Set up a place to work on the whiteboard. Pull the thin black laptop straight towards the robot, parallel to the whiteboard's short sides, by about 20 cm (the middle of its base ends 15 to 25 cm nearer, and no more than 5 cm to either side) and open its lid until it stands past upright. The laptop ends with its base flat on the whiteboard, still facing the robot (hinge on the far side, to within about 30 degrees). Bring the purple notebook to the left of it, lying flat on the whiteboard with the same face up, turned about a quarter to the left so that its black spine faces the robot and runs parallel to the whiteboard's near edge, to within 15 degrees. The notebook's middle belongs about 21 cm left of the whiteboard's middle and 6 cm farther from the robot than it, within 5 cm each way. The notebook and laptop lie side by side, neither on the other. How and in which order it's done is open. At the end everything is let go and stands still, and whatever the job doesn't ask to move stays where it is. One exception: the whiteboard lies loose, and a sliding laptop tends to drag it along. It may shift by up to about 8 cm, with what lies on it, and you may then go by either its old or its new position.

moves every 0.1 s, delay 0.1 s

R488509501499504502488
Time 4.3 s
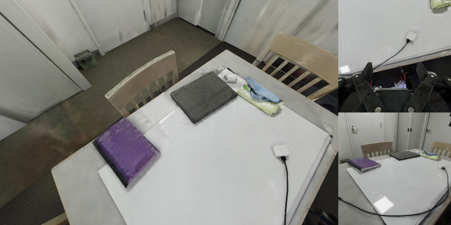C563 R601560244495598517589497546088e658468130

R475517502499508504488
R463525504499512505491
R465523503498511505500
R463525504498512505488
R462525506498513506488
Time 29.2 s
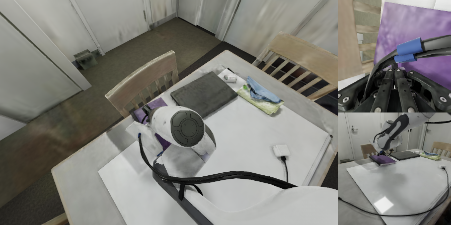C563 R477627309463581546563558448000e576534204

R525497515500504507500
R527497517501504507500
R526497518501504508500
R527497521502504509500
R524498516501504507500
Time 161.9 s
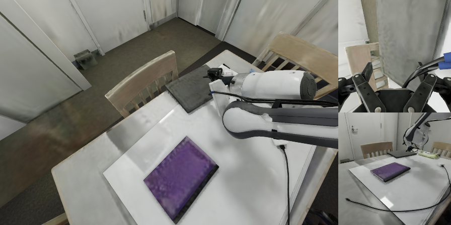C563 R543618343464570561540571442088e608515225

R490524517503499501500
R484511527503499501500
R479501533503499501500
R483486527
R488473520
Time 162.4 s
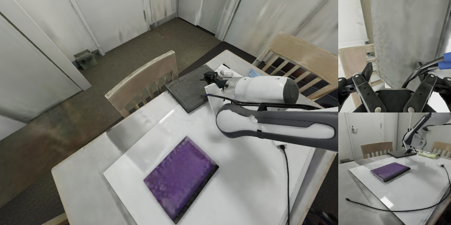C563 R540621348464570562541572444088e606521227

R492469515
R493468513
R493469512
R492469512498502501500
R493477507498502502465
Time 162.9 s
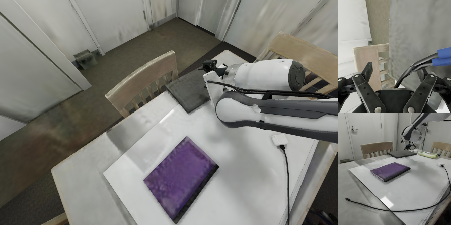C563 R537610353463568563542573446088e605520225

R496485503498502502465
R498493500498502502460
R501496498498502501460
R501497497498502501460
R501496496498502501460
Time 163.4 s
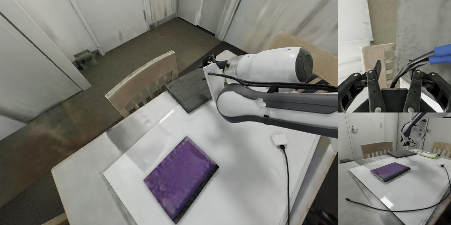C563 R536605354463568564542573446048e604517224

R501495495497502501460
R502494494497502501461
R503496494497502501470
R503498494497502501480
R503500494497502501489
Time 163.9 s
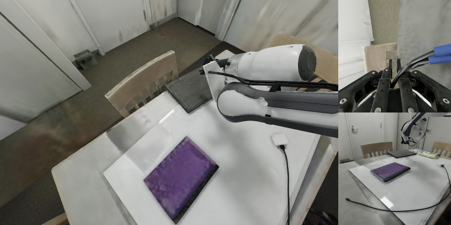C563 R536603354463567564542574447002e603516223

R503501495497502501500
R502501495497502501500
R502501495497501502500
R501501495497501502500
R501501495497501502500
R501500496497501502500
R501500496497501502500
R501500496497501502500
R501500496497501502500
R501500496497501502500
R501500496
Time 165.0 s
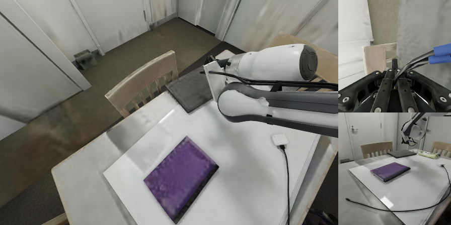C563 R536603354463568563541573445000e604516223

R501500497
R501500498
hold
hold
hold
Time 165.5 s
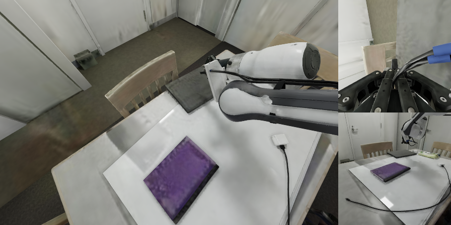C563 R536603353463569562540573444000e604515223

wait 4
R506511492500500500540
R511523484500500500540
R514527481501500499540
R518530479503500499540
R519531477504499499540
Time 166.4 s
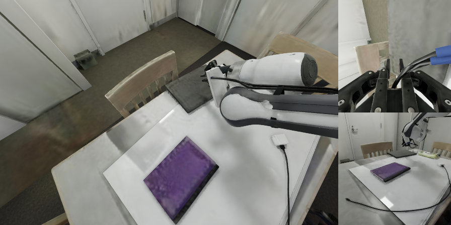C563 R539611348463570561539571441029e607514224

R517527479504499499540
R517528480504499498540
R516526482504499498540
R514524485504498498533
R511521488504498499524
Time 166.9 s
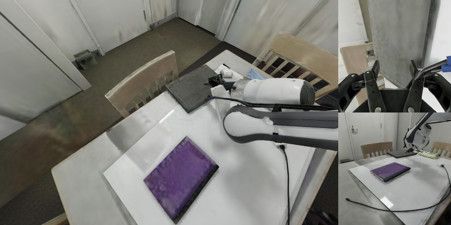C563 R545621338464571560539571441073e611514226

R506519498505498499516
R501517505505499499507
R498514509505499499500
R495511513505499500500
R492508517506499500500
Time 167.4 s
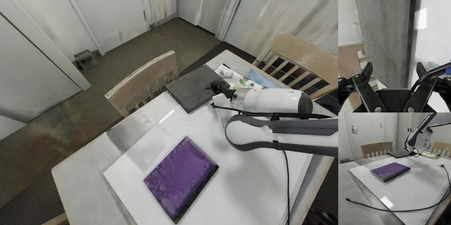C563 R547627335464572559539570440088e613516228

R492506518506499500500
R491506519506498499500
R491506518506498499500
R491506518505498499500
R492506517505498499500
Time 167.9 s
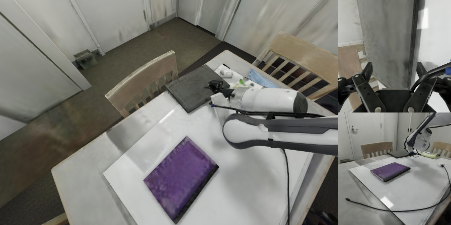C563 R546627338463570561538571441088e612518228

R493506515504498498500
R495506513504498498500
R495506512504498498500
R496506511504499498500
R497506511504499498500
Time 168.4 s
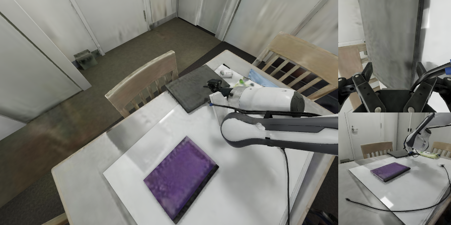C563 R545627339463570561538571441088e612519228

R497507511504499498500
R497506511503499498500
R497506511503499498500
R497506511503499499500
R497506510503499499500
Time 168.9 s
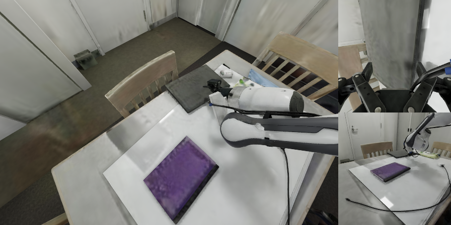C563 R545627339463570561539571442088e611520228

R498506510503499499500
R498506510503499499500
R498506510503499499500
R498506510503499499500
R498506510503499499500
R498506509503499499500
R498504508503499499500
R498502505
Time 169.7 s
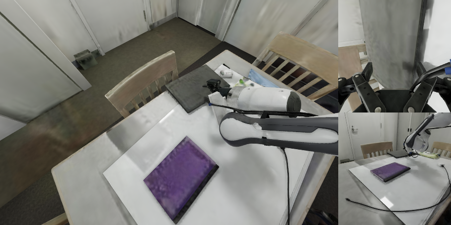C563 R545629341463570562539572443088e611521229

R498499504
R498498502
R498498502
R499498501
R499498501
R500498501
R500498501
R500498501
R500498501
R500498501
R499498501
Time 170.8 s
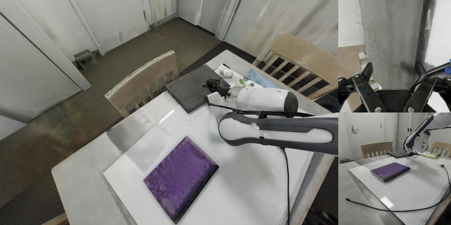C563 R544629341463569562540572443088e611523229

R499498501
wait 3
R500497501
R500496500
R500496500
R500496500
R500496500
R500496500
R500496500
R500497500
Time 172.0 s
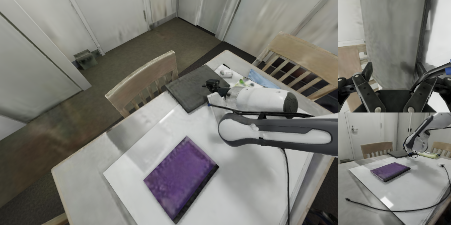C563 R544629341463569562540572444088e610523229

R500497500
R500497500
R500497501
R500497500
R500498500
R500498500
R500498500
R500498500
R500498500
R500497500
R500496500
R500496500
R500496500
R500496500
R500496500
R500497500
R500497500
hold
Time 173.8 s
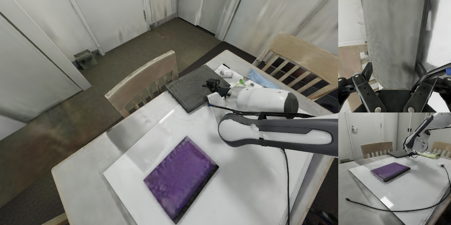C563 R544628341463568563540573444088e610522229

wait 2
R499499502
R498499504
R496500506
R495501508
R494501510
R492502511
R492503512
R492504512
R493505511
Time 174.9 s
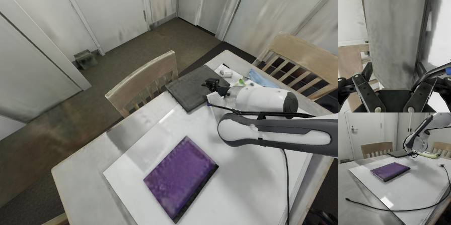C563 R543627342463568563541573445088e609522228

R494505510
R495506510
R495506509
R495506509
R495506509
R495506509
R495506509
R495506509
R495506509
R495506509
R495506509
R495506509
R495504509
R495502509
R495501509
R495499510
R495498510
R495497510
R495496509
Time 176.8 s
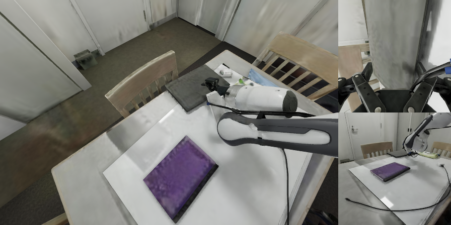C563 R543627342463568563541573445088e609523228

R496496509
R496495509
R496495509
R496494509
R496493509
R496493508
R496493508
R496492508
R496491508
R496491508
R497491508
R497491507
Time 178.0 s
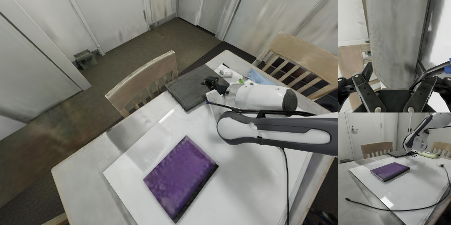C563 R542626343463568563541573445088e609522228

R497491507
R497491507
R497492507
R497493506
R497494506
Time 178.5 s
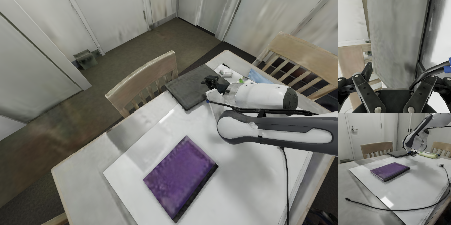C563 R542625344463568563541573445088e609522228

R498496505
R498497504
R498497504
R498497504
R498497504
R498497504
R498497504
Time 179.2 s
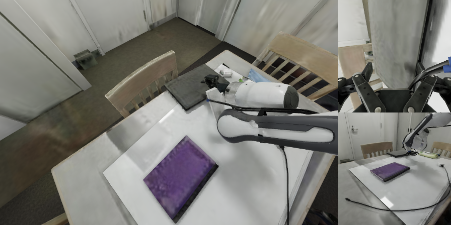C563 R542624344463568563540573445088e608522228

R499498503
R499499502
hold
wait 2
R499498502
R499497503
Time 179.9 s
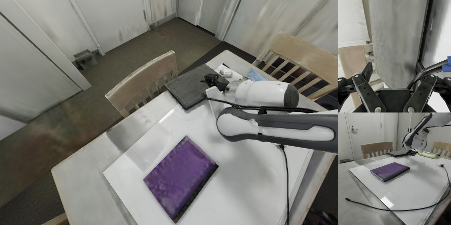C563 R542624345463568563540573444088e608522228

R498494504
R498491504
R497488505
R497486505
R497485505
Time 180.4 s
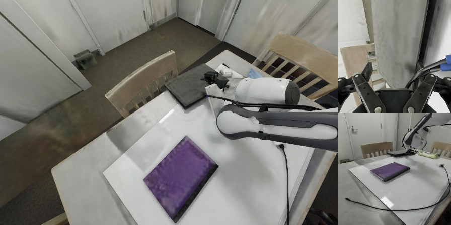C563 R541621346463568563540573444088e607520227

R497484506
R496484506
R496484506
R496484507
R496488505
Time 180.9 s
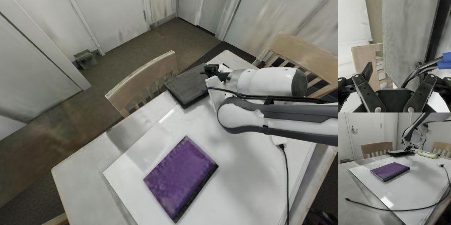C563 R538611350462566565539575447088e606518225

R498496502496500499500
R500500500496500498500
R500501500496500498500
R500501501496501499500
R499500502495501499500
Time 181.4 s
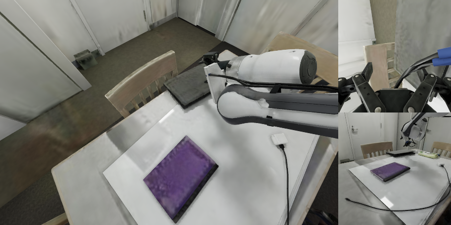C563 R535602354462566565539575447088e604516223

R499500503495501499500
R507502493495500498500
R515505482496500498500
R522524473495500498500
R527541466495500498500
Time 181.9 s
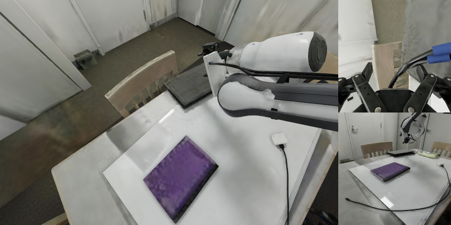C563 R534596355462566565539575447088e603514222

R525541469496500498500
R520550474497499498500
R515554479498499497500
R511555483498498498500
R504556495
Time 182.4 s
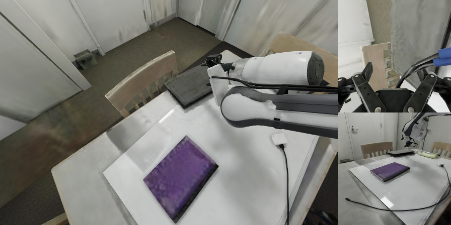C563 R538607349463568563538573444088e605514223

R498555505
R498542508
R493530514
R490521516501498498500
R492518513500498497500
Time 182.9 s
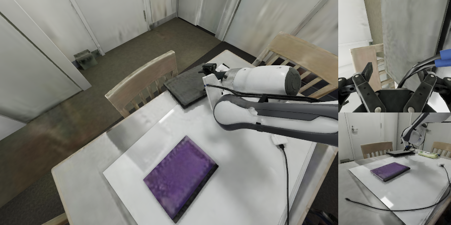C563 R536615352463567564538574444088e604522226

R497509507499498498500
R503502501
R506500499
R506501498497500498500
R507507496496500498500
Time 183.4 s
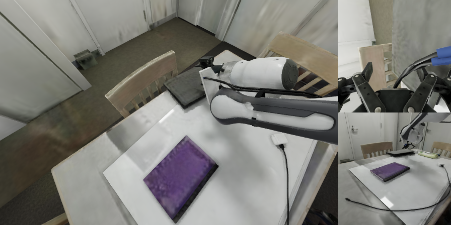C563 R533608356462565565539575447088e602524225

R507513493496500498500
R508519492495500498500
R508522491495500498500
R509522491495500498500
R508521492495500498500
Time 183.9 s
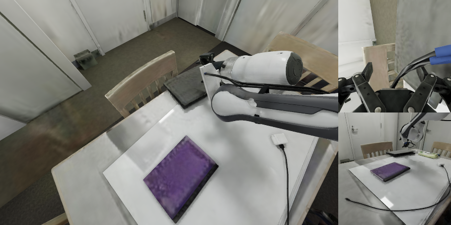C563 R533606356462565565539575447088e602522225

R508521492496500498500
R508521492496500498500
R508521492496500498500
R508521492496500498500
R509521492496500498500
R509521492496500498500
R508519493496500498500
R507518493497500499500
R507517493497501499500
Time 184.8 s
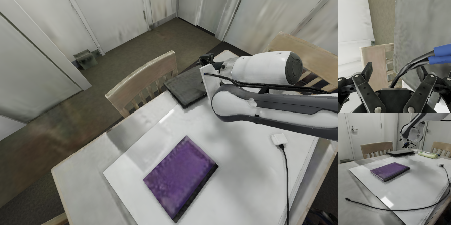C563 R534608356462567564540574446088e602522225

R507516493497501499500
R507516493497501499500
R507516493497500499500
R507516493497500499500
R506516493497500499500
R506516493497500499500
R506516493497500499500
R506516493497500499500
R506516493497500499500
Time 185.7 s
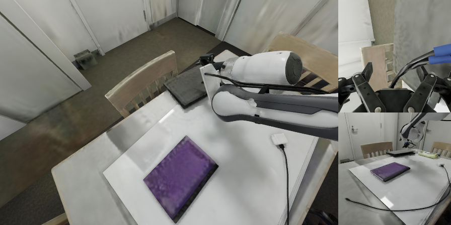C563 R534608356462567564539574446088e602522225

R506514494
R505510496
R503505499
R502502500
hold
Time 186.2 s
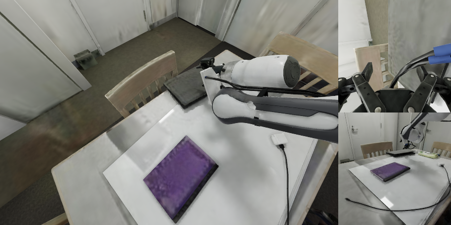C563 R535611354463569563540573444088e603522225

hold
R508503487
R515506474
R516504473
R519508471
R518509472
R516510475502498498500
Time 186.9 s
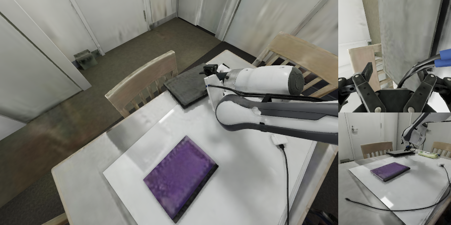C563 R540617347463569562537572442088e606519226

R512512481502498498500
R507512487502498498500
R504510492503498498500
R502507496503498499500
R499505501504498499500
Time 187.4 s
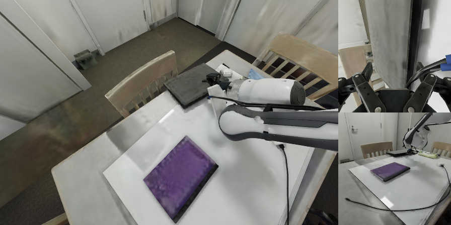C563 R543623342464570561538571440088e608518227

R498505506504498499500
R497504508504498499500
R495502512504498499500
R493500514505498499500
R492500514504497499500
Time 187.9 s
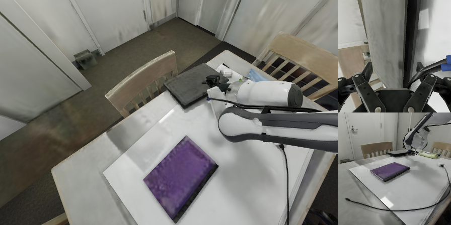C563 R543624342464570561537571440088e608519227

R493500512504497499500
R494501510504497498500
R495501508503497498500
R495501507503497498500
R495501506503498498500
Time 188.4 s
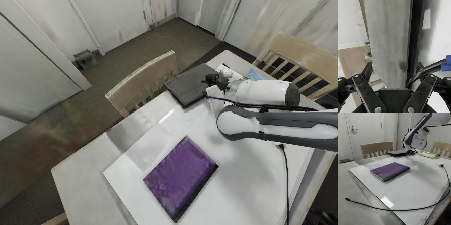C563 R542624344463570562537572441088e608521227

R496501506503498498500
R496501506503498498500
R496501507503498498500
R497501507503498499500
R497501507503498499500
R497501507503498499500
R497501507503498499500
R497500507503498499500
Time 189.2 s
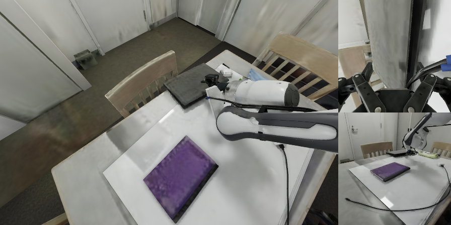C563 R542624344463570562538572442088e608521227

R497500506502498499500
R498500504
R499500503
R499500502
R499500502
